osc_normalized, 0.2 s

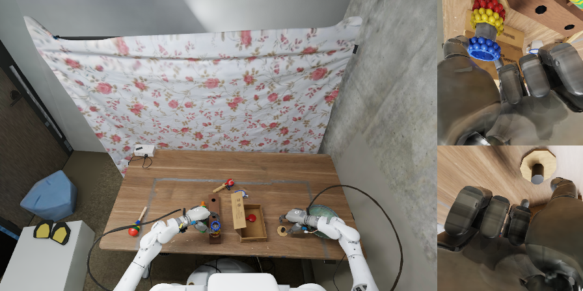R 421 -315 67, -7 16 -99, -93 -36 1, 45, tips -62 -136 236, -59 -191 236, -29 -144 135, -8 -146 131, 11 -151 124. L 383 78 168, -11 -46 -88, 94 -34 5, 47, tips -72 139 224, -74 199 225, -32 151 125, -12 153 123, 9 160 116. Camera -103 62 1332, 67 0 -75, 0 -100 0

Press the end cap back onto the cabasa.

[0.000, 0.000, 0.000, 0.000, 0.000, 0.000, 0.08, 0.000, 0.000, 0.000, 0.000, 0.000, 0.000, 0.000, 0.000, 0.000, 0.000, 0.000, 0.000, 0.000, 0.000, 0.000, -0.001, 0.003, -0.033, 0.003, 0.001, -0.001, 0.98, 0.000, 0.000, 0.000, 0.000, 0.000, 0.000, 0.000, 0.000, 0.000, 0.000, 0.000, 0.000, 0.000, 0.000, 0.000]
